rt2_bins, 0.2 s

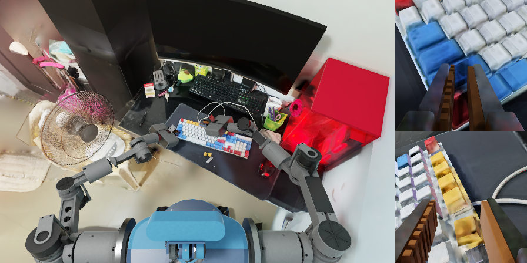R 604 -63 62, 41 74 -53, 77 -59 -24, 24. L 557 80 46, 50 -55 -67, -74 -67 0, 7. Camera 11 -19 1143, 45 -1 -89, 0 -100 1

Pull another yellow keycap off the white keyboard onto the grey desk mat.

0 128 128 123 128 128 128 162 128 128 128 128 128 128 234
